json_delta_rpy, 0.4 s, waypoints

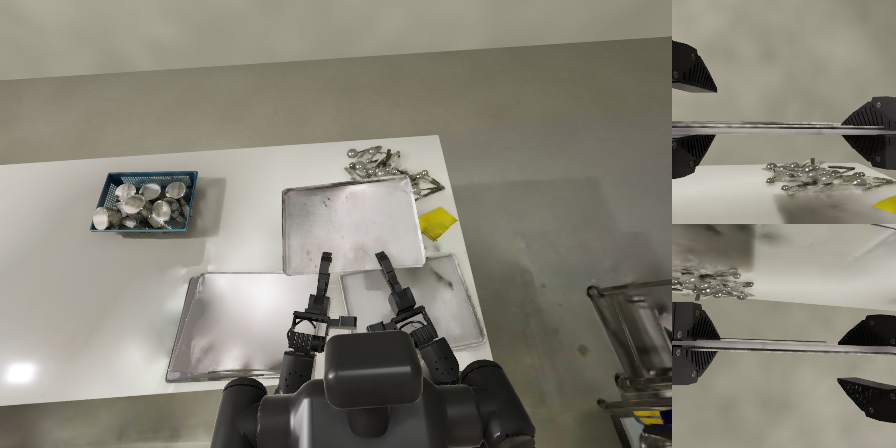R 427 -100 174, 96 29 -1, 1 0 100, 3. L 428 60 190, 98 -21 1, 1 -1 -100, 36. Camera 6 39 1219, 46 -1 -89, -7 -100 -2

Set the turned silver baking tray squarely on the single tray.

{"right": {"position": {"x": -2.2, "y": -6.2, "z": 1.1}, "rotation": {"roll": 0.0, "pitch": -0.5, "yaw": 0.1}, "grip": 0.00}, "left": {"position": {"x": -51.5, "y": 30.1, "z": -5.5}, "rotation": {"roll": 0.2, "pitch": 1.5, "yaw": -1.1}, "grip": 0.46}}
